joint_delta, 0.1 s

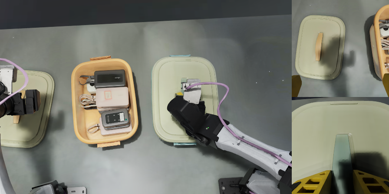R joints 49 83 56 -24 37 39, 311 -129 161, 78 -1 -62, -3 -100 -3, 26. L joints 13 78 99 -82 5 12, 281 386 312, 49 2 -87, -1 -100 -3, 94. Camera -13 27 1118, 32 -2 -95, -6 -100 0

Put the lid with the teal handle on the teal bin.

R498512507539477497474
